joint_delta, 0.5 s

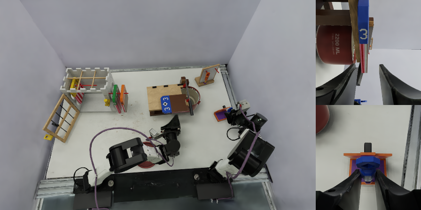R joints -45 88 32 19 -53 -31, 327 -456 90, 91 23 -35, 24 -97 0, 19. L joints -74 132 67 67 -77 -90, 291 -135 140, 100 4 1, -1 4 100, 32. Camera -99 -21 995, 49 -3 -87, -7 -100 -1

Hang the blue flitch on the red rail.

R500500500500500500481 L507509514476508502501
